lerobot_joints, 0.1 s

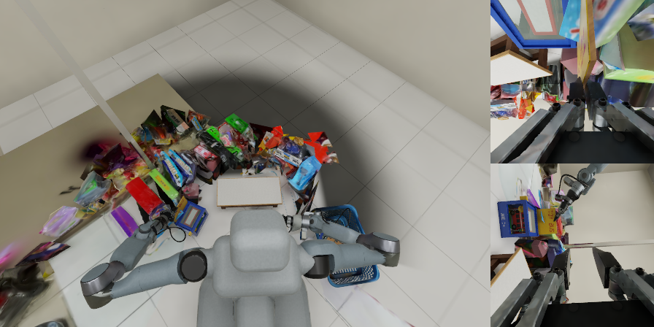R joints -47 19 -42 103 -68 24 49, 257 -67 369, 18 98 0, 0 0 100, 30. L joints 134 -13 -52 -96 119 11 -14, 367 445 245, 69 -33 -65, 43 90 0, 4. Camera -85 35 1647, 47 -1 -88, -3 -100 -1
{"right_j1.pos": -47.0, "right_j2.pos": 19.2, "right_j3.pos": -41.6, "right_j4.pos": 102.9, "right_j5.pos": -68.3, "right_j6.pos": 24.1, "right_j7.pos": 49.1, "right_grip.pos": 30, "left_j1.pos": 134.0, "left_j2.pos": -13.0, "left_j3.pos": -52.4, "left_j4.pos": -96.4, "left_j5.pos": 118.7, "left_j6.pos": 10.5, "left_j7.pos": -14.0, "left_grip.pos": 4}

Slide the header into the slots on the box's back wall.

{"right_j1.pos": -47.0, "right_j2.pos": 19.2, "right_j3.pos": -41.6, "right_j4.pos": 102.9, "right_j5.pos": -68.3, "right_j6.pos": 24.1, "right_j7.pos": 49.1, "right_grip.pos": 30, "left_j1.pos": 133.7, "left_j2.pos": -12.8, "left_j3.pos": -51.7, "left_j4.pos": -96.1, "left_j5.pos": 118.4, "left_j6.pos": 11.8, "left_j7.pos": -14.1, "left_grip.pos": 0}
